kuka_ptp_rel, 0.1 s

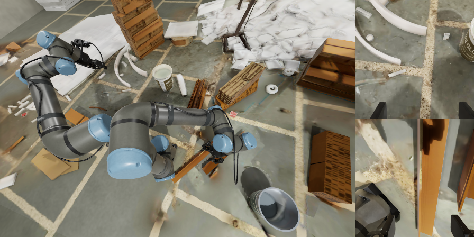R joints -155 -89 -121 -95 95 -34, 14 -503 133, -16 54 -83, -57 -73 -37, 71. L joints -46 -55 -110 -85 72 41, 378 280 430, 48 -1 -88, -1 -100 1, 87. Camera -168 -474 959, 43 22 -88, 24 -96 -12

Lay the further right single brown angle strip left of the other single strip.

R: PTP_REL {A1 -0.07, A2 0.07, A3 0.44, A4 -0.28, A5 -0.06, A6 -0.03}
R: GRIP(87.3)
